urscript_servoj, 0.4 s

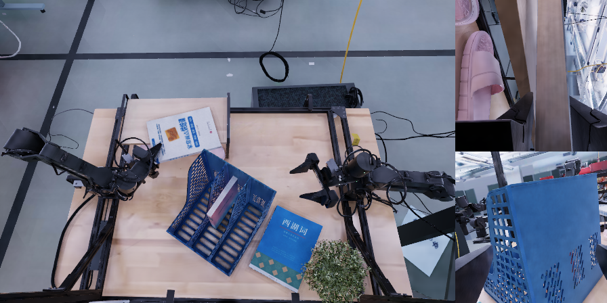R joints -5 3 0 8 -18 13, -35 -219 217, -23 97 9, 95 25 -19, 80. L joints -14 59 4 35 -76 -108, 115 242 163, 88 -47 -8, 6 -6 100, 18. Camera -310 -36 1041, 42 4 -91, 2 -100 -3
servoj([-0.0841, 0.0505, -0.0062, 0.1426, -0.3181, 0.2218]) # right
rq_move(0) # right
servoj([-0.2452, 1.0380, 0.0756, 0.6055, -1.3301, -1.8884]) # left
rq_move(198) # left

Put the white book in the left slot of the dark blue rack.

servoj([-0.2556, 0.9206, 0.2017, 0.3543, -1.3389, -1.8829]) # left
rq_move(255) # left
